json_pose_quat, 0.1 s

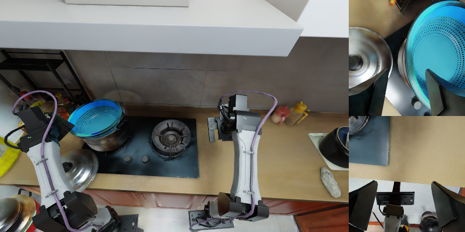R 268 -277 303, 47 -2 -88, 0 -100 2, 87. L 344 442 306, 68 43 -60, 69 -65 31, 58. Camera -75 -40 873, 65 -4 -76, -6 -100 1
{"right": {"position": [0.268, -0.277, 0.303], "rotation": [0.011, 0.970, 0.003, 0.242], "gripper": 0.087}, "left": {"position": [0.344, 0.442, 0.306], "rotation": [0.039, -0.791, -0.416, -0.447], "gripper": 0.058}}

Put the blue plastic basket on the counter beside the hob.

{"left": {"position": [0.351, 0.445, 0.298], "rotation": [0.041, -0.788, -0.414, -0.454], "gripper": 0.057}}
